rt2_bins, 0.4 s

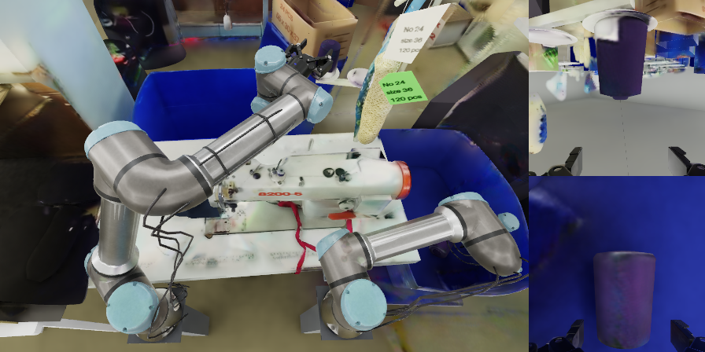R 349 -1002 119, 9 11 -99, 74 66 14, 88. L 725 -218 919, 81 -58 9, 58 81 -1, 87. Camera -82 -25 1459, 52 -2 -86, -1 -100 2

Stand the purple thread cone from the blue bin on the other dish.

0 128 131 112 128 128 128 0 128 128 128 128 128 128 0
